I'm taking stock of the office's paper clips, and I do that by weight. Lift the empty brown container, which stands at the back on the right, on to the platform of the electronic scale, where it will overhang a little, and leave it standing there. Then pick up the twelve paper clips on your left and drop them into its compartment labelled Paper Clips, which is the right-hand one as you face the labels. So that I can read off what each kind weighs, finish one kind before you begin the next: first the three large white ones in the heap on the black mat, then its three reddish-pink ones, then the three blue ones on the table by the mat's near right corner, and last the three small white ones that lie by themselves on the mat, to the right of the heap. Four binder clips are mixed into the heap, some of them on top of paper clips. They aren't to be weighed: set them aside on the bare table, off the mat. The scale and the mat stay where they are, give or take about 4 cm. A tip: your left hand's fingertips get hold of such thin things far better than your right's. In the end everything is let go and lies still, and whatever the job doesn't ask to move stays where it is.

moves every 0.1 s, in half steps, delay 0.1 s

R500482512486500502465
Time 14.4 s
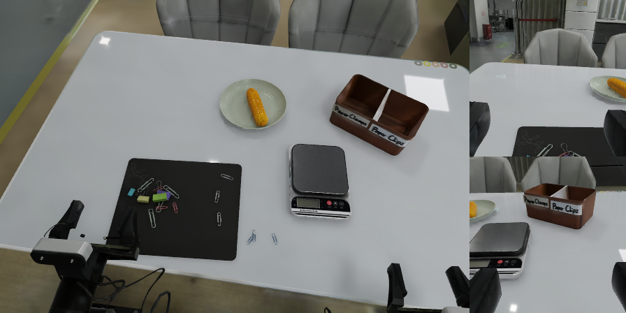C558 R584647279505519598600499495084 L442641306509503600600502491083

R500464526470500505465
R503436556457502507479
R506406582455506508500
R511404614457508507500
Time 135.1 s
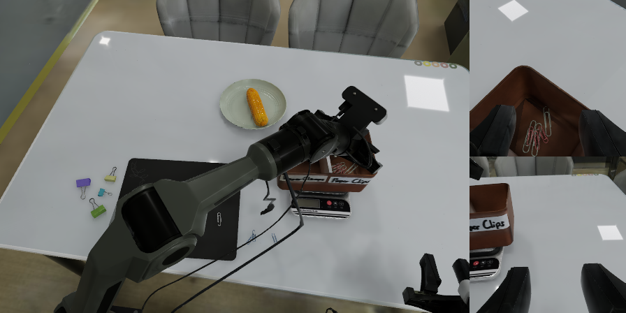C558 R590642281516532593599497484036 L565639341563565542556500417045

L502494502
hold
hold
hold
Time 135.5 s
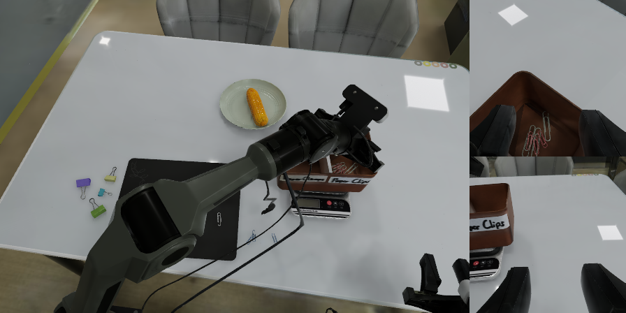C558 R590642281516532593599497484036 L566638341564563543556500417045

hold
hold
L488504488504516510477
L476506478507532519477
L454508459514558534488
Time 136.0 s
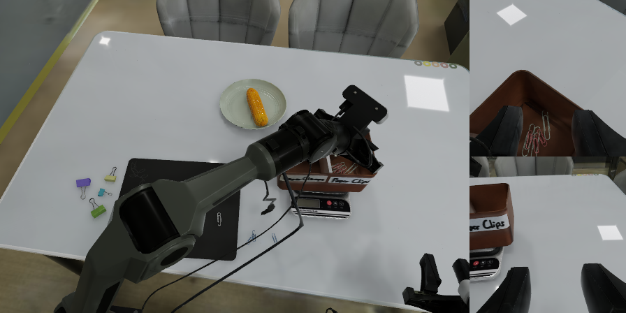C558 R590642281516532593599497484036 L565638340565564541552501415029

L440512445516576546500
L430516437517588552500
L429520429515592554500
L429524427517592552500
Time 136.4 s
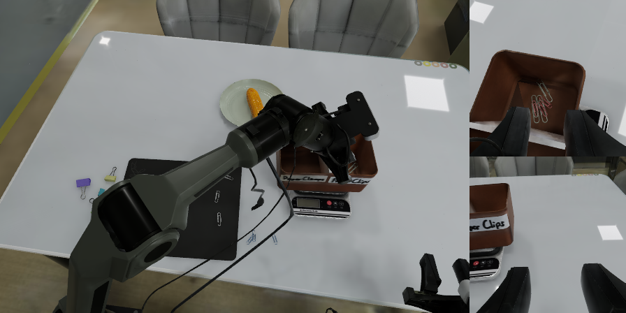C558 R590642281516532593599497484036 L557638334563574525518517403023

L428526423519590550500
L426544421522588547500
L424562422524586547500
L420606422521586553500
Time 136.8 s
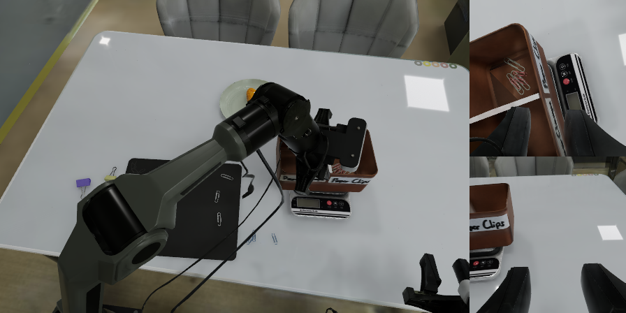C558 R590642281516532593599497484036 L544639324549587508459531414023

L421640418515586562500
L421662416508586570500
L417668419504584572500
L425660432499570565500
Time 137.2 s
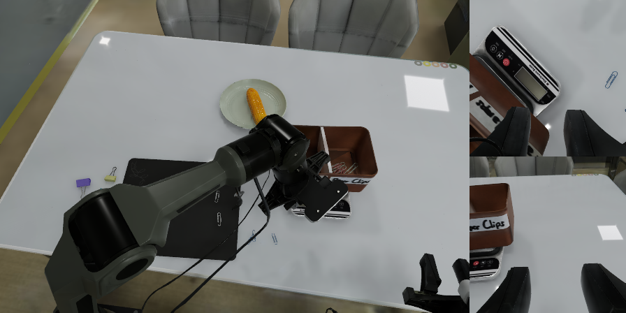C558 R590642281516532593599497484036 L534653315529595504422527443023

L431654443496556560500
L449622460493534544500
L460596470491518532500
L465566475490506524500
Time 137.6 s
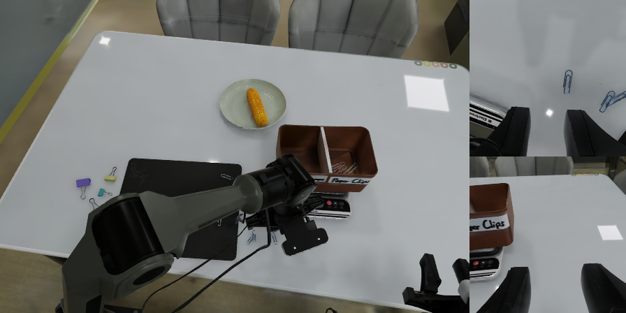C558 R590642281516532593599497484036 L526674308506600504403507475023

L466548477488502522500
L465538475488502522500
L465536475488502522500
L465536475488502522500
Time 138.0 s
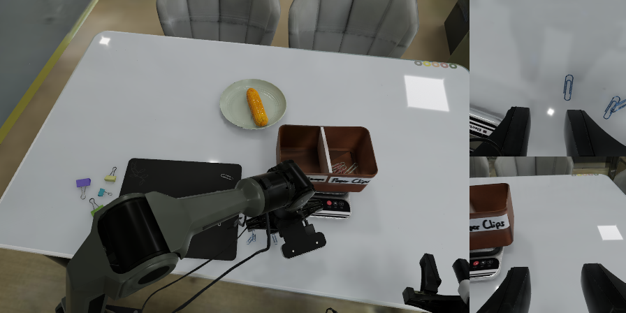C558 R590642281516532593599497484036 L527676308506600504403507476023

L465536475488502522500
L468530479489502520500
L471518483491500516500
L480514489494500511500
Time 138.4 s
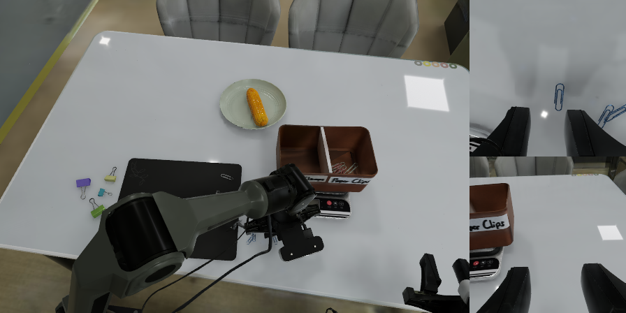C558 R590642281516532593599497484036 L525680306501600501403501477023

L489514494497500505500
L493516497
L496518499
L502512502
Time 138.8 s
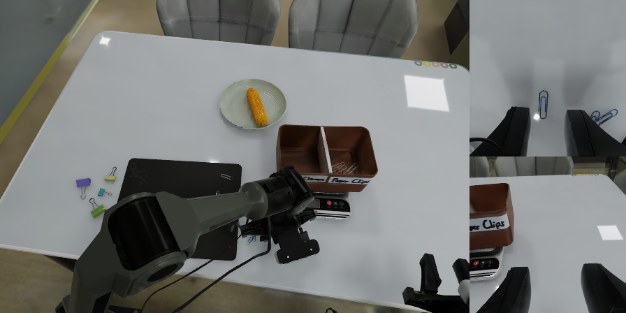C558 R590642281516532593599497484036 L522682305497600499403497477023

L504506501
L504502501
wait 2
L504502501
hold
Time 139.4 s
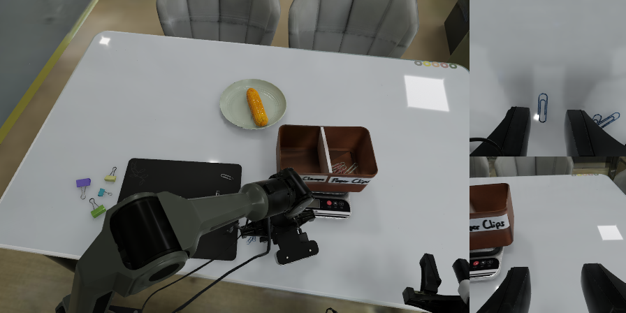C558 R590642281516532593599497484036 L522683305497600499403497477023

hold
hold
hold
L504504497500496500493
L507508495500494500493
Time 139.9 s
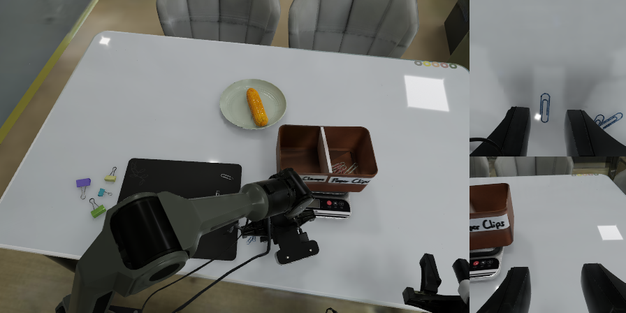C558 R590642281516532593599497484036 L522683305498600499403498477021

L507506495
L504508497
L502508500
L502510500
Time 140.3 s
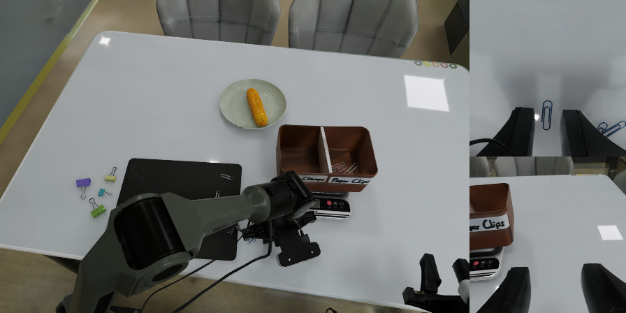C558 R590642281516532593599497484036 L523685305497600499403497476017

L502512500
L502514500
L500514500
L500500500500500500500
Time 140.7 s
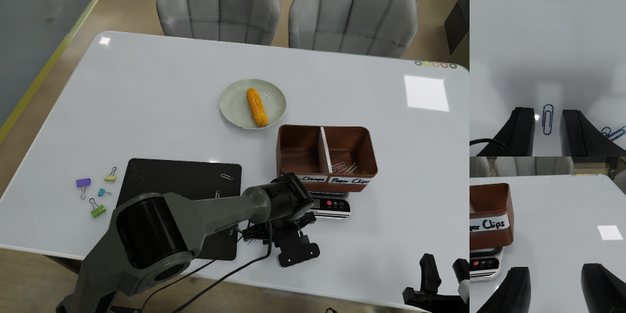C558 R590642281516532593599497484036 L523686305498600499403498476016

L500500500
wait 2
L502502502
L502504502
L502504502500500500489
L502504502500500500489
hold
L498504498
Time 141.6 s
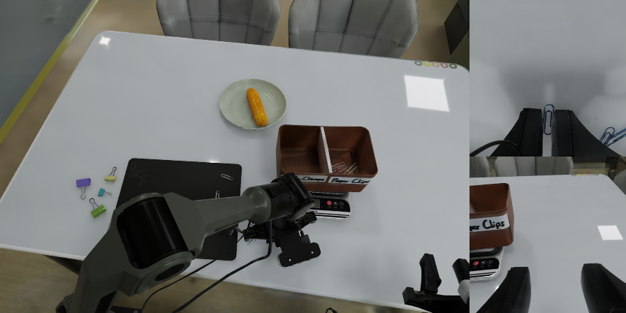C558 R590642281516532593599497484036 L524686305498600500403498476005

L498504498
hold
L498494498500500500507
L498486498
L498470498
L498452498
L498440498
L500430500
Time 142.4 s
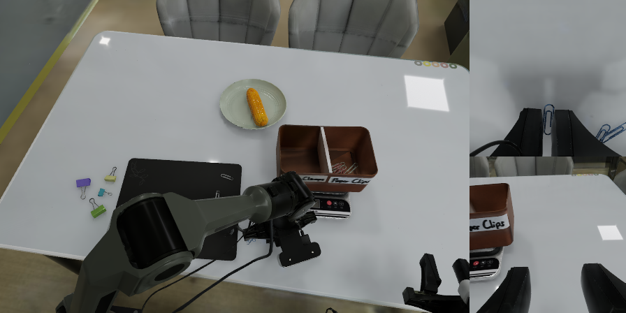C558 R590642281516532593599497484036 L523684305497600499403497476005

L500444502
L500460502
L498474500
L498476500
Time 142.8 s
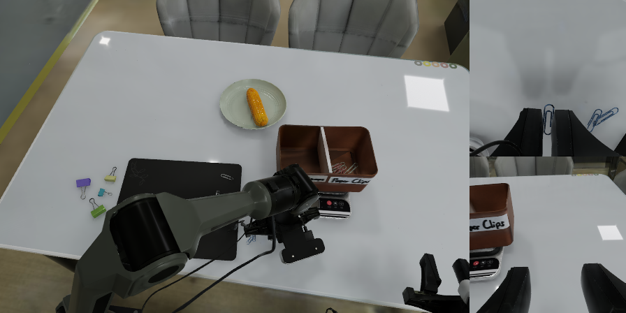C558 R590642281516532593599497484036 L524679305497600499403497476005

L498478502
L498478502
L498480502
L500488502
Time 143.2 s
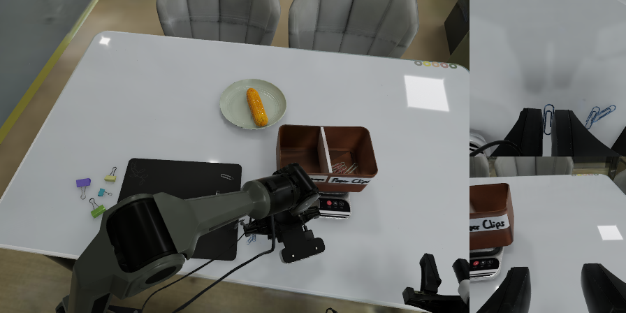C558 R590642281516532593599497484036 L524678305497600499403497476005

L500494502
hold
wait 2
L515482506496482490500
L530464511493464481500
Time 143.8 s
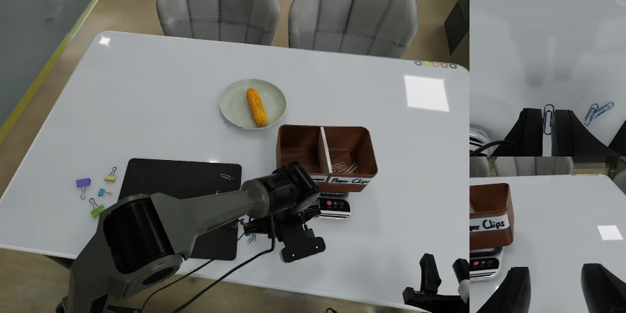C558 R590642281516532593599497484036 L524676305498600499403498475005

L554436517488436466500
L569416523482416454500
L579402525479404449500
L586396530478400445500
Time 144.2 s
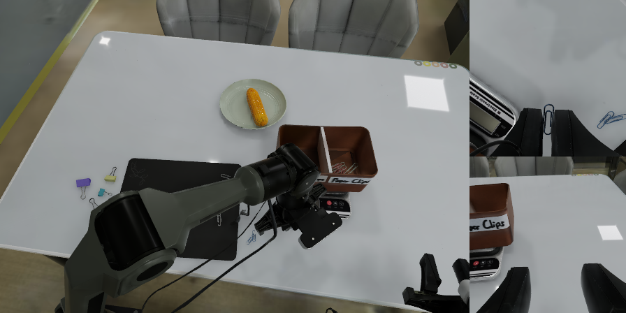C558 R590642281516532593599497484036 L531667307515599497417510444005

L589394532478400443500
L593392535479398439500
L592396537481398436500
L592398539481398434500
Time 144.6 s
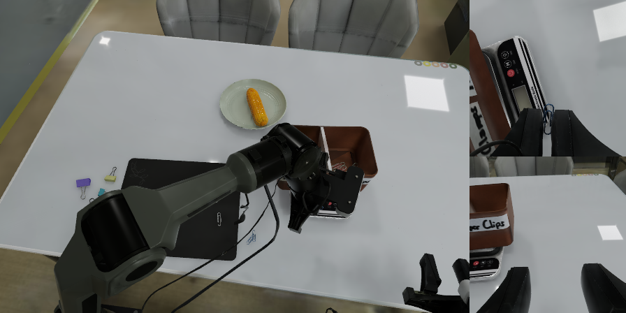C558 R590642281516532593599497484036 L543653312539592503463519409005

L590414541482400432500
L589430544484402432500
L585442585489412435500
L580452624492420439500
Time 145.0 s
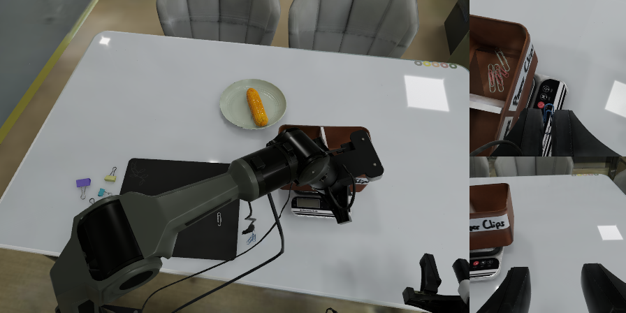C558 R590642281516532593599497484036 L554644318555580523523512403005

L570468638498444452500
L558478640503462461500
L543478608509482472500
L536474579512492478500
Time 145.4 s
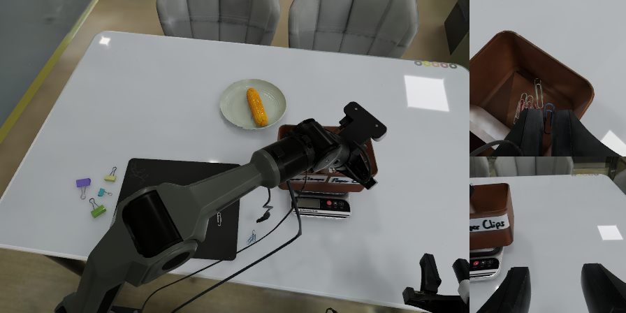C558 R590642281516532593599497484036 L563647336556574537554501416005

L530462544513498480514
L524452524513500480511
L521448515511502482506
L519446515511500482500
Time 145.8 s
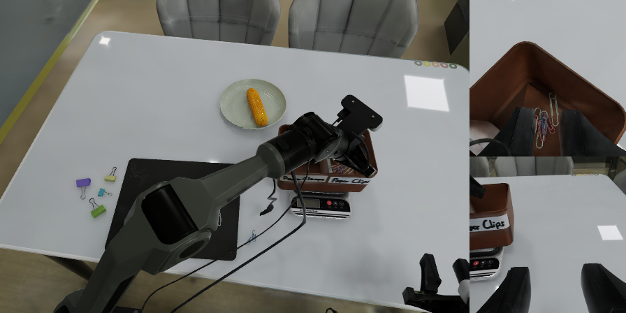C558 R590642281516532593599497484036 L565650342557573538556500417016

L519448515513500482500
L517450515513500482500
L503454506511500484530
L487460494510500486530
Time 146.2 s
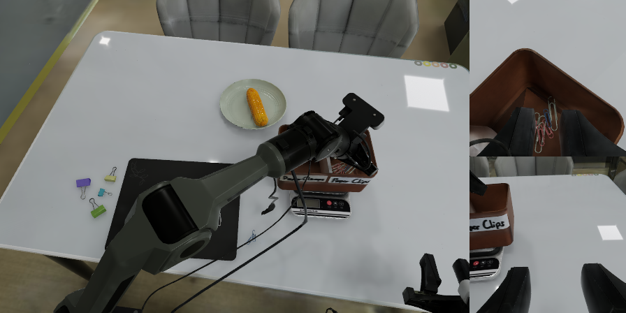C558 R590642281516532593599497484036 L566648343558571539556500417022

L486470492507500491517
L495478497505500491500
L502484502505500493500
L503488504505500493500
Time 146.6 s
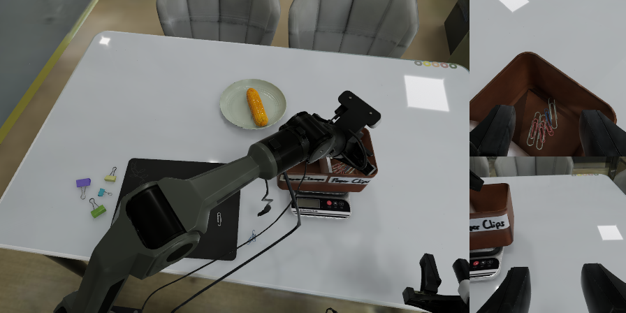C558 R590642281516532593599497484036 L563645342560569540556500417045

L505488503505500495500
L505486503505500495500
L505488503
L502490502
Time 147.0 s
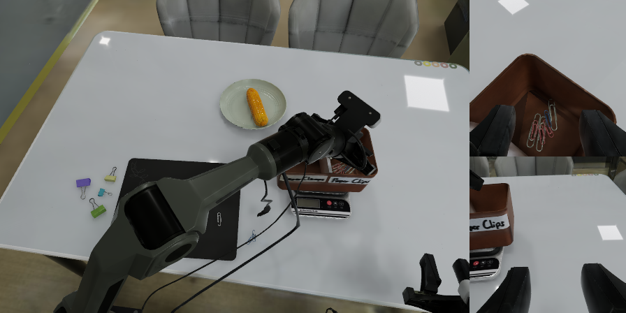C558 R590642281516532593599497484036 L564644342561567541556500417045

L502496502
L500500500
hold
hold
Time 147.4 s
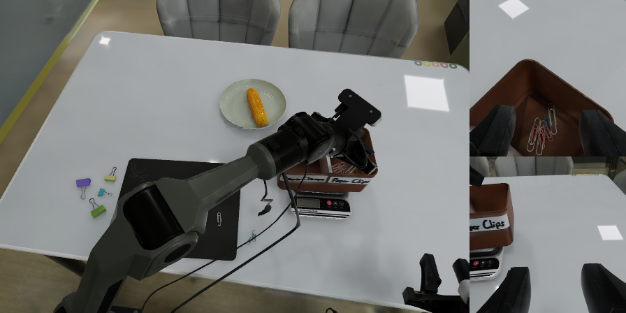C558 R590642281516532593599497484036 L564643342562566542556500417045

hold
hold
hold
L473502482490490504475
L446504467479480510475
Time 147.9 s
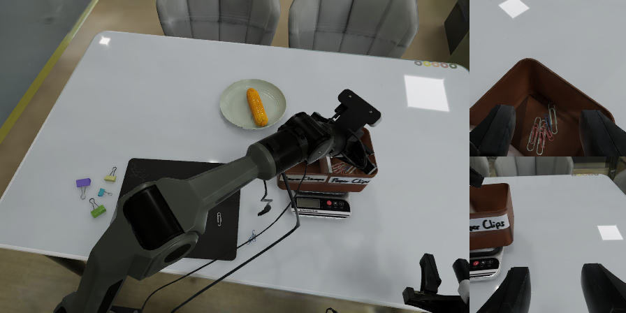C558 R590642281516532593599497484036 L564644342562566542556500417045

L405508441464464516487
L376512418453454522500
L358520405448448527500
L349526402445446532500
